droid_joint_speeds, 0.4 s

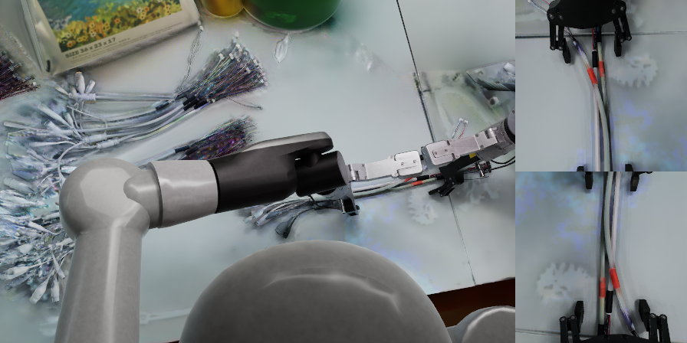R joints 88 77 -126 -81 28 -20 55, 311 -379 18, -5 48 -88, 99 10 -1, 68. L joints -75 -8 110 -73 -74 48 -6, 300 -207 20, 0 -38 -93, -100 1 0, 52. Camera 108 23 1088, 25 -5 -97, -19 -98 0

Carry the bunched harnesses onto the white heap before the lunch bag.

[-0.01, 0.00, 0.00, 0.00, -0.01, 0.00, -0.02, 0.24, 0.06, 0.01, -0.06, 0.00, 0.09, 0.04, -0.01, 0.38]
